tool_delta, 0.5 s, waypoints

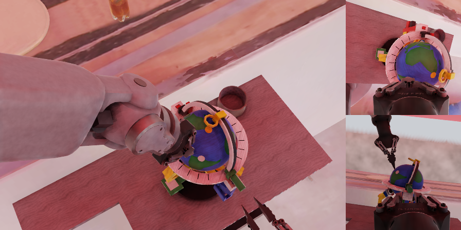R 162 760 179, -52 0 85, 85 -13 51, 27. L 37 710 279, 34 92 17, 68 -37 63, 0. Camera 882, 0 89 46, 100 0 0

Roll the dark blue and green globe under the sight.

R500500500500500500501 L512519493499501500500
